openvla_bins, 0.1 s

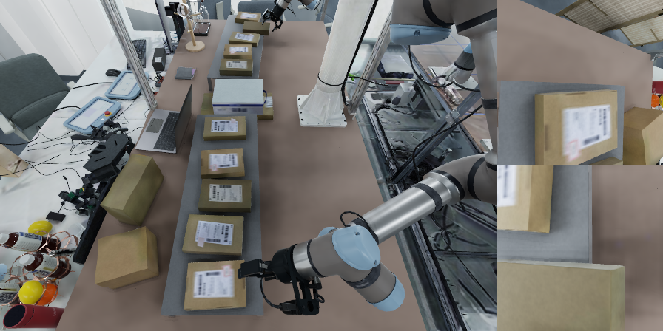R 139 -1019 1694, -50 45 74, 86 37 36, 87. L 9 291 604, -63 48 62, -78 -33 -54, 88. Camera 918, 0 -58 -81

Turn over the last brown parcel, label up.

128 128 128 128 127 129 254 128 128 128 128 128 128 255
